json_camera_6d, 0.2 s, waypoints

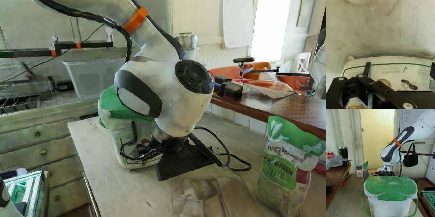R -17 151 570, -19 59 78, -92 17 -36, 88. Camera 386, -3 -94 -35
{"arm": {"position": [-0.017, 0.151, 0.570], "rotation": [0.342, 0.787, -0.514, -0.920, 0.167, -0.356], "gripper": 0.088}}

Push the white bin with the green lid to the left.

{"arm": {"position": [-0.028, 0.142, 0.594], "rotation": [0.352, 0.785, -0.509, -0.914, 0.171, -0.368], "gripper": 0.088}}
